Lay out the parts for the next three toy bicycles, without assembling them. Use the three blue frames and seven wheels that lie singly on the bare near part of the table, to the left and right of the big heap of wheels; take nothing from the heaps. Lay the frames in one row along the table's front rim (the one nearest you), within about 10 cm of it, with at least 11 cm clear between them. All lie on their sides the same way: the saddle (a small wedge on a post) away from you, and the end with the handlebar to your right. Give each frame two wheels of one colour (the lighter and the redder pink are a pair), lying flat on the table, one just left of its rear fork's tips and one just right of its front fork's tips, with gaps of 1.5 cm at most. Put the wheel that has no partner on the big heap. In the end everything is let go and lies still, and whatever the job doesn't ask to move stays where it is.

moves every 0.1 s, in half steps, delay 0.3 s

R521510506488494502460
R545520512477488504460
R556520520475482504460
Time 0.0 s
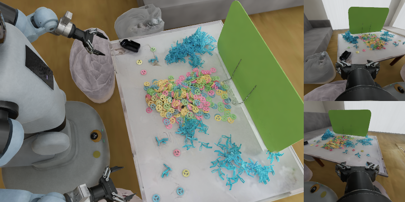C562 R486725287572558538549496413099e345687257 L448728446579561495494499400104e310691401

R554522517475482504464e601484385
R552522515475482506476e626406333
R544526516472480508487
R533534510470480509500
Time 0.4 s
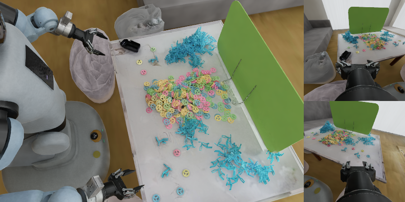C562 R497729290567566534558483420048e363681239 L448728446579561495494499400104e310691401

R533532508472480509500
R532528505474480508500
R532526503474480508500
R530522503474480508500e641400483
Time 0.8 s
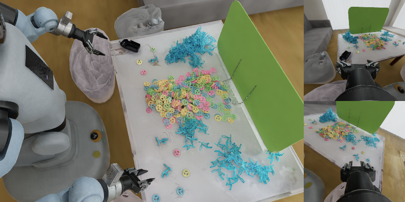C562 R505733293560574530568473432040e387663218 L448728446579561495494499400104e310691401

R528518501476480508500e628402497
R516514501485486506500
R514512498487488504500
R512512502487488504500
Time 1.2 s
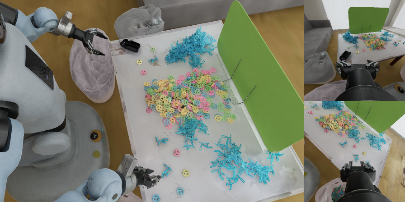C562 R510737294551583525579467449040e415643212 L448728446579561495494499400104e310691401

R516510501487488504500
R510510500491492505500
R507510497491492505500
R504510499489490504500
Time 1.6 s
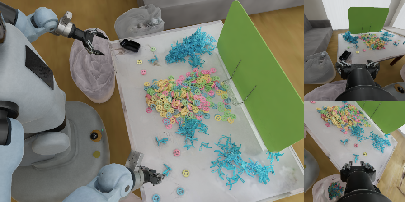C562 R513739295547585522583465457040e428633214 L448728446579561495494499400104e310691401

R506510499489488506500
R508510501489488506500e559442536
R508506499493494503500e540456527
R505500495
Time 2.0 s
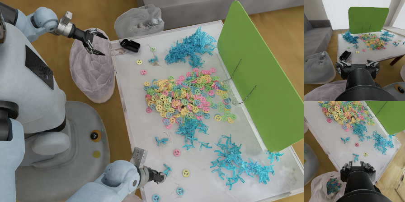C562 R514741295542589519587466466040e437626218 L448728446579561495494499400104e310691401

hold
hold
hold
hold
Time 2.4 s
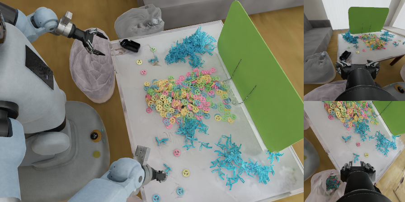C562 R515742295541590518589466469040e443620222 L448728446579561495494499400104e310691401

R506514501
R512524504
R512526504
R510520504500502498500e538476529
R508516501e537470531
R505514497
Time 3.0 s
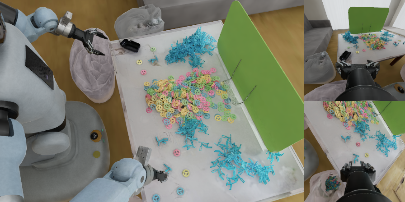C562 R516745295541590518589466469040e447619224 L448728446579561495494499400104e310691401

R506510499
R504512503
R506508503e525482522
R504508503e526478527
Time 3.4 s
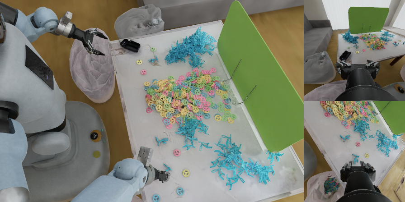C562 R518748296542589517588465468040e452615229 L448728446579561495494499400104e310691401

R504506499
R502504498500500500470
R500504500500500500470
R500504500500500500478e510490512
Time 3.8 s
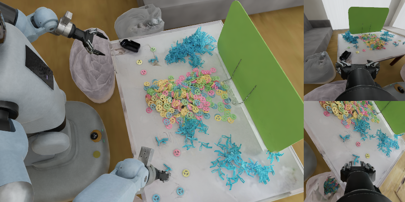C562 R518749296542589518588465468036e456613232 L448728446579561495494499400104e310691401

R498504500500500502489e510490512
R496504497498500502489
R496504497498500502489
R496504499
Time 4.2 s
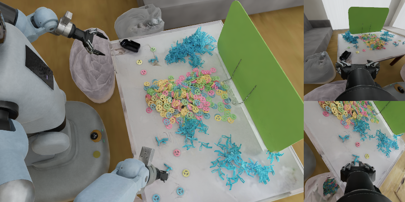C562 R519749297542589518588465468021e457612233 L448728446579561495494499400104e310691401

R496504499
R496504499
R496502499
R493474503506500503490 L513492474498512498460
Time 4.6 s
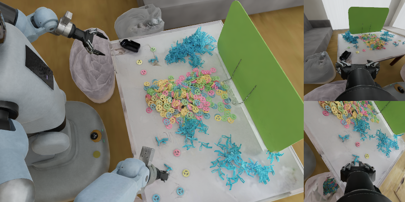C562 R519749296542589517588465468021e455612232 L448728446579561495494499400104e310691402

R490444509510502504490 L527484446495524495460
R503446509508502499490 L523488457497520495469e491482555
R495452530514502500490 L523488459497518495489e490478557
R482454544521504506490e468484486 L521492445497520495500
R481450550523502506490e469484489 L526488443497520495500
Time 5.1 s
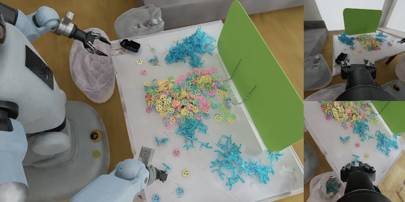C562 R518742297540589521588468466021e451610230 L452725439580558485484497401065e310691407

R481458552523502506490 L530484442497522493500e511498553
R476466559527504507490 L533480437497526491500e513496565
R479474551523504506490 L525486447497520493500
R479476551523504508490 L525486449497520493500
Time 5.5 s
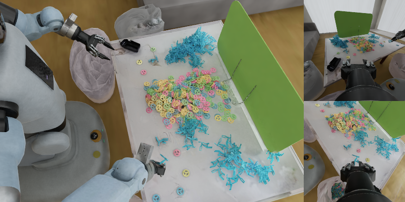C562 R513735306536587533589478460021e445609226 L456723429579555473470496405064e311689417

R476474561527502509490 L530482440495526491500
R484478548521502506490 L526486454497520491500e524502553
R482478548523502506490 L526488456497520491500e525500555
R474476558529504511490 L526486443497526491500
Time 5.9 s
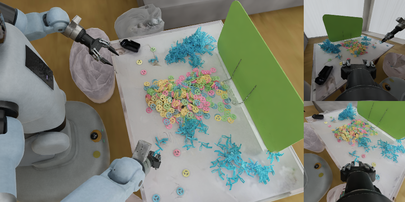C562 R507730317531582548589493454021e441613223 L462719416576550457453496412064e315690428

R481482543521502508490 L521490459499518494500
R483482542521502508490e493522491 L523488459499518492500
R477478555529504511490 L527484446498526488500
R474476560534504514490 L532482441498530486500
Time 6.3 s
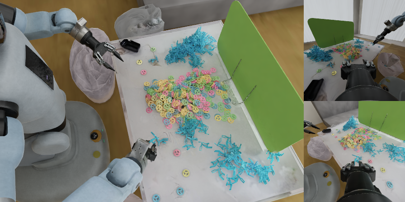C562 R503727326528576559588505453021e439617221 L466717408572546448442498419064e321691437

R474478558534502516490 L530484444498530486500e564516553
R477480551532502516490 L529484446496530485500e567516550
R478482549530502515490 L529486448496530485500
R480484547532502516490 L526488452498530486500
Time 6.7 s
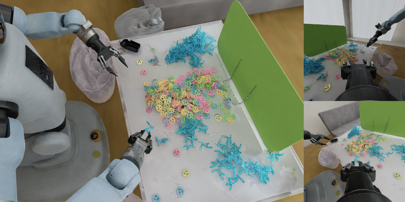C562 R497722338521561576585527455021e441621221 L471713395563538432425504433064e333695446

R480484545532500517490 L526488454498530486500
R481488539530500517490 L525492458498528486500
R483488540530500517490 L523494459496528485500
R484490536530500517490 L521494461496530485500
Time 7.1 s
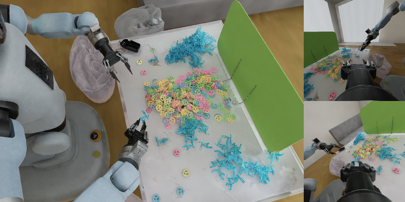C562 R492718347516546587581545462021e446623223 L475711386552531420415510449064e345699452

R486490534530498517490 L520496463496530487500
R489492531530498517490 L520498467494528487500
R491494527528498515490 L517500472494526487500
R495500517516500511490 L513502484497516493500
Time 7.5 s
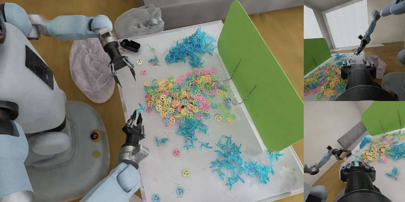C562 R488715355510527596574562474021e454627228 L478709377536524410407518468064e360703454

R498500514515498509490 L510502488498508498500
R497492516519498509490 L507502485e516494511
R498498514517498509490 L505502485498504498500e514490513
R498498512511498506490 L504502490
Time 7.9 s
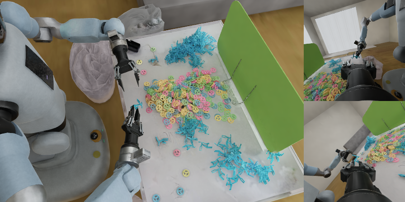C562 R486713359507513599567572486021e461632232 L480709373526520405405523479064e371706454

R500498510511498506490 L504502490
R500494512515498507490e514528513 L506500489
R500498512515498509490 L504500487
R500498512515498509490 L504500488e507494509
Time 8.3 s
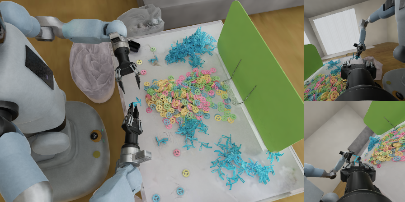C562 R485712361504503600563578495021e465637236 L481710371524519405405523481064e373705455

R501500508508500503490 L501500492e504492511
R503502505
R504498503
R504498503
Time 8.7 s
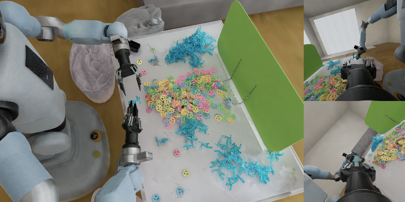C562 R484712362503494600558581503021e467642238 L481710369524519405405523481064e374705455

R504498503
hold
hold
hold
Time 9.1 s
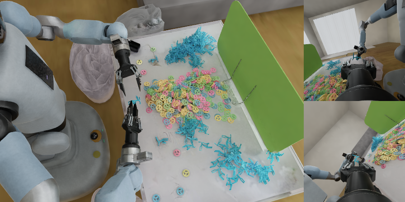C562 R484712363503494600559581503021e467642238 L481710369524519405405523481064e374705456

hold
L502502486
L504504474498500498500
L503504470499502496500
L502506476
L503504482
L503504484
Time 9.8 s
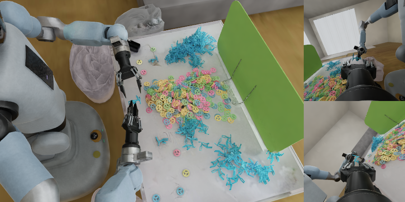C562 R484712363504494600559581503021e467642238 L482711364524518405405525481064e375706454

L502502486
L502502486498500498500
L502502490
L501504492
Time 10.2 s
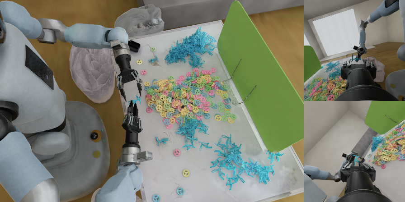C562 R484712363504494600559581503021e467642238 L482711361524518405405526481064e376707453

L503506494
L501506494500500502472
L503504496500500502472
L502504500500500502479
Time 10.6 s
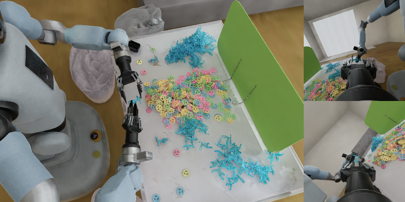C562 R484712363504494600559581503021e467642238 L482711360524517404406527481064e376708452

L500504500502500500489
L500504500502500500489
L498502500500500500489
L500502500
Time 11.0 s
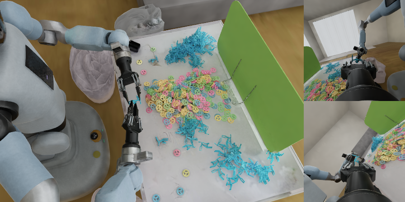C562 R485712363504494600559581503021e467642238 L483711360524517404405527481048e377708452

R498498500500500500519
R498498498500500500519
R498500498500500500515
R501502496500500502505e509492510
R504508474496500501500e497482495 L494504523504500499490
R508514453489500502500 L488508547511500496490
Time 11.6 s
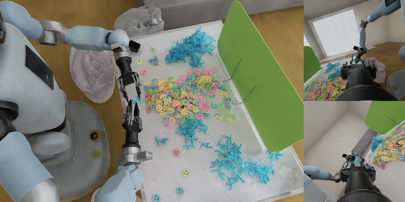C562 R484712363504494600559581503038e467641238 L483712360524517404405527481048e376708452

R521524445477506504500 L491516555522498488490
R528530454466508507500 L492520547531496483490
R530524465464510506500 L491520541534498481490
R529524470464510506500 L492518537534500481490
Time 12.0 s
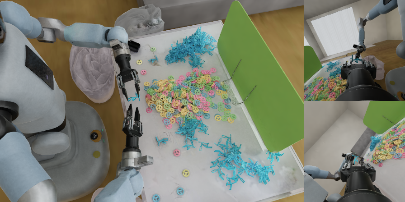C562 R487715355505503600557582495039e464637235 L481714367525524406407532483048e374705456

R529524474466510507500 L494520535534500481490
R528524476467510505500 L494520534534500481490
R528526476467512505500 L492520533533502483490
R526524478467514505500 L492518533535502484490
